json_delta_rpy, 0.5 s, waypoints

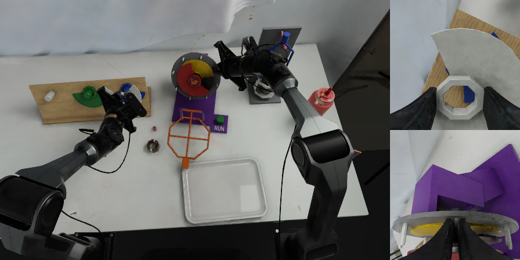R 525 -85 184, 49 51 -70, -49 -50 -71, 5. L 439 222 143, 85 5 -52, -45 -45 -77, 42. Camera -5 -8 871, 42 0 -91, -2 -100 -1

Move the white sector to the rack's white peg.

{"right": {"position": {"x": -1.1, "y": 2.2, "z": 1.0}, "rotation": {"roll": 0.3, "pitch": 0.4, "yaw": 0.3}, "grip": 0.00}, "left": {"position": {"x": -12.5, "y": 72.3, "z": 2.9}, "rotation": {"roll": 0.6, "pitch": -0.3, "yaw": -0.8}, "grip": 0.30}}
